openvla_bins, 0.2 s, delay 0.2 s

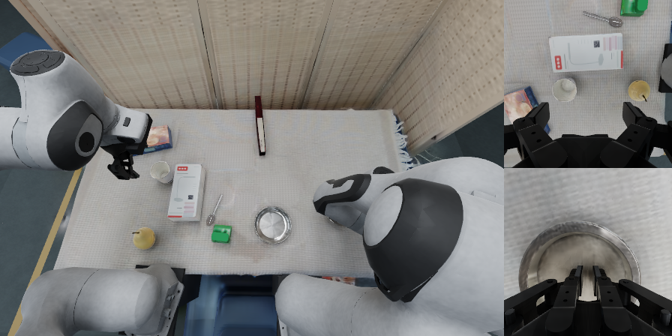R 332 158 861, -1 41 91, -96 -25 10, 13. L -310 -21 625, -1 40 92, -7 91 -40, 85. Camera 884, 1 -40 -91

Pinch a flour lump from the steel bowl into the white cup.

128 128 128 128 128 128 37 128 128 128 128 128 128 255
